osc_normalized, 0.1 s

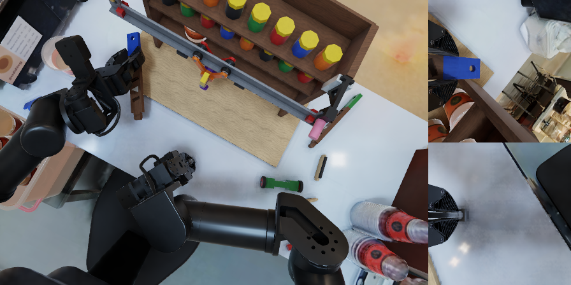R 311 -41 44, 26 -17 -95, 52 85 -1, 8. L 495 227 113, 79 15 -60, 45 -80 40, 33. Camera 303 -47 840, 12 -4 -99, 47 -88 9

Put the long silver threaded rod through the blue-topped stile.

[-0.007, -0.004, -0.015, 0.002, 0.003, -0.003, 1.00, 0.001, 0.003, 0.001, 0.000, 0.000, 0.000, 1.00]
